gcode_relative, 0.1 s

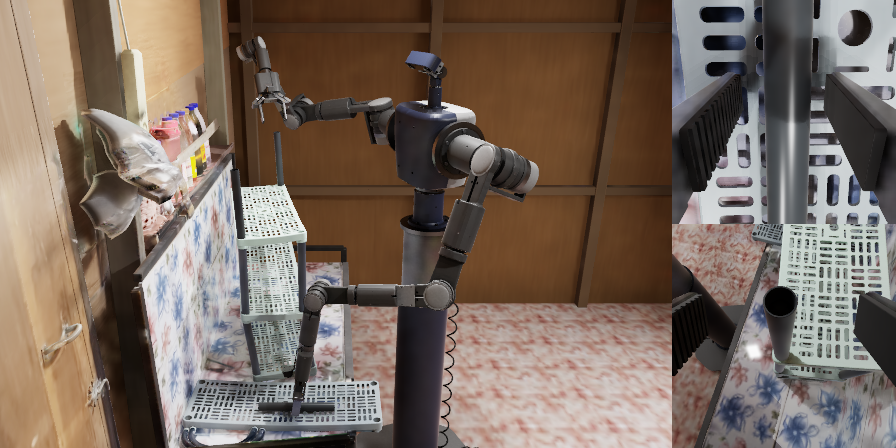R 424 -401 714, 2 64 -77, 100 -8 -3, 73. L 572 327 40, 15 -5 -99, -36 -93 -1, 45. Camera 943 1676 1097, -32 -88 -34, -94 34 0

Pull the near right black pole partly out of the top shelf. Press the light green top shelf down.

T1 G91 G1 X0.0 Y0.0 Z0.0 A0.0 B0.0 C0.0 S74.7
T2 G91 G1 X-0.1 Y0.1 Z-0.4 A0.0 B0.0 C0.0 S74.8
